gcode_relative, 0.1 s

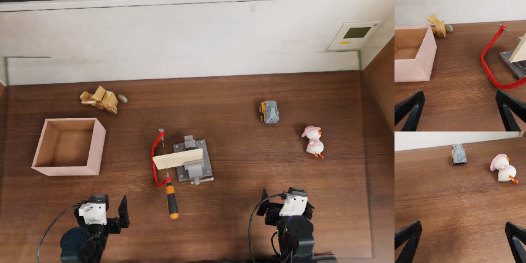R 211 -275 117, 87 -15 -48, -19 -98 -3, 100. L 220 237 143, 91 -5 -41, -7 -100 -3, 90. Camera 73 -21 868, 44 -1 -90, -5 -100 -1

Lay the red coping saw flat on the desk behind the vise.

T2 G91 G1 X-2.1 Y-6.6 Z1.6 A-3.2 B2.4 C-1.3 S79.8
